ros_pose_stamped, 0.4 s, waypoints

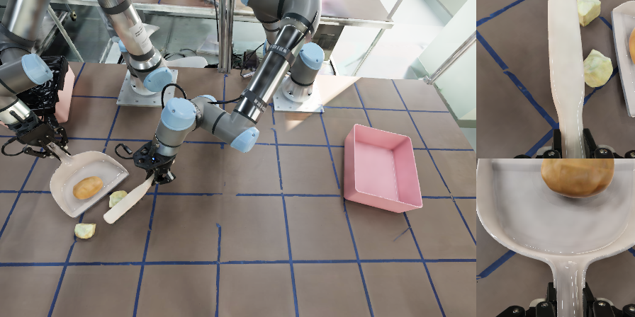R 439 -577 79, 22 28 -94, 77 -64 -1, 27. L 548 -235 122, 19 -41 -89, -63 -75 21, 23. Camera 860 -6 820, -50 8 -86, 2 100 8
right_pose: {position: {x: 0.4385, y: -0.5773, z: 0.0786}, orientation: {x: -0.891, y: -0.417, z: -0.160, w: 0.080}}
right_gripper: {position: 0.0275}
left_pose: {position: {x: 0.5485, y: -0.2347, z: 0.1220}, orientation: {x: 0.922, y: -0.310, z: 0.161, w: 0.168}}
left_gripper: {position: 0.0230}

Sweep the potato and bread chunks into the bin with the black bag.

right_pose: {position: {x: 0.4473, y: -0.5682, z: 0.0718}, orientation: {x: -0.896, y: -0.422, z: -0.125, w: 0.059}}
right_gripper: {position: 0.0000}
left_pose: {position: {x: 0.5351, y: -0.2491, z: 0.0675}, orientation: {x: 0.922, y: -0.307, z: 0.161, w: 0.170}}
left_gripper: {position: 0.0003}
